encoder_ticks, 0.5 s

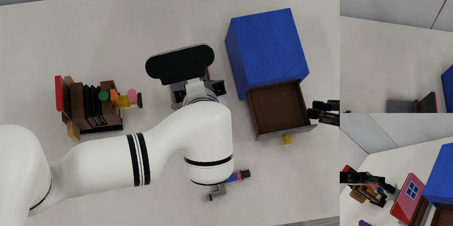R joints 10 80 -96 -44 125 83 -66, 332 -277 170, 36 80 -48, 51 -60 -62, 30. L joints -86 -111 141 73 -43 -76 -99, 412 -67 168, 51 -11 -85, 3 -99 15, 16. Camera 168 24 921, 26 -4 -97, -14 -99 0
2165,2958,955,1546,3469,2996,1295,30,1065,780,3651,2874,1563,1182,922,16

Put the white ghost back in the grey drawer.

2165,2958,955,1546,3469,2996,1295,30,1071,786,3653,2879,1564,1183,921,0
